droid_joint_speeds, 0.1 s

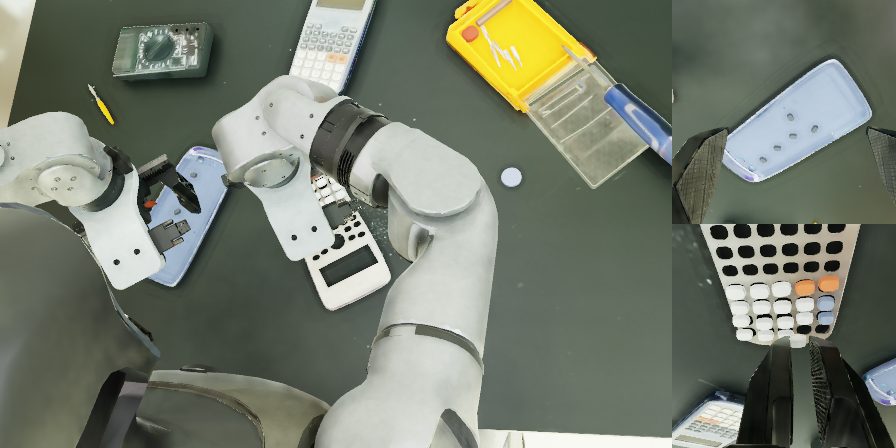R joints -80 -17 63 26 -46 -54 67, 286 28 36, 19 11 -98, -44 90 2, 9. L joints -96 81 -94 -26 -2 -7 -73, 214 152 90, -1 0 -100, -50 87 1, 79. Camera 10 -214 702, 32 27 -91, 9 -96 -25

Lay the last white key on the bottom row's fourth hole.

[-0.02, 0.15, 0.05, 0.23, -0.25, -0.05, -0.35, 0.96, 0.00, 0.00, 0.00, 0.00, 0.00, 0.00, 0.00, 0.03]
